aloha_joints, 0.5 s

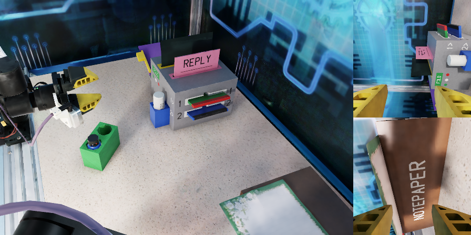R joints -33 109 24 71 -38 85, 384 -426 73, 97 11 -20, -20 5 -98, 40. L joints -74 72 23 50 -73 90, 228 92 221, 100 -2 0, 0 -1 -100, 49. Camera 160 -514 658, 32 67 -67, 91 -41 3
[-1.287, 1.261, 0.394, 0.867, -1.269, 1.568, 0.53, -0.578, 1.909, 0.423, 1.230, -0.666, 1.481, 0.43]

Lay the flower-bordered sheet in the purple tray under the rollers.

[-1.288, 1.261, 0.394, 0.867, -1.269, 1.568, 0.54, -0.579, 1.900, 0.426, 1.329, -0.671, 1.478, 0.44]
